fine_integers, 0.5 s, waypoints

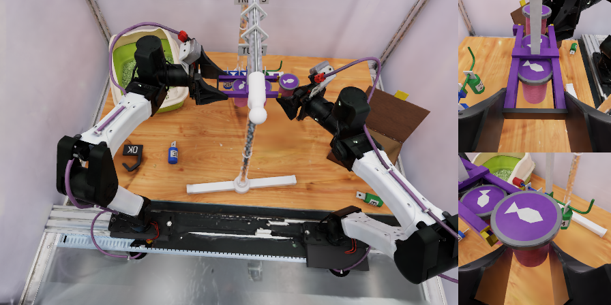R 316 -109 303, 73 68 -7, 68 -73 0, 40. L 310 64 333, 5 -100 0, -100 -5 0, 64. Camera -193 27 921, 46 2 -89, 6 -100 1
31622,-10872,30277,-18527,-7342,-17312,3952,31033,6373,33256,12500,-11829,12435,6400

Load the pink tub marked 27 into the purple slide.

31637,-10114,28895,-18936,-7347,-16929,2442,31063,6375,33251,12499,-11829,12438,4758
